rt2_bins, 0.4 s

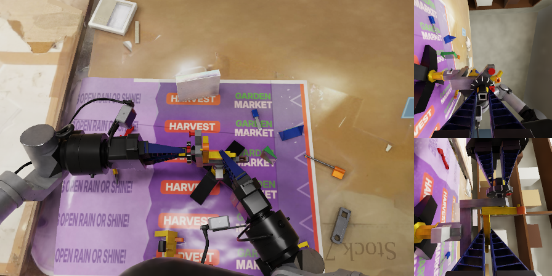R 375 11 151, 68 73 1, 0 -1 100, 11. L 356 97 177, 29 -96 -1, -1 -1 100, 22. Camera 153 -4 862, 34 7 -94, 21 -98 0

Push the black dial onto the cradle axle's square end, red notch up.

0 128 128 128 128 128 128 255 129 122 128 128 128 128 255
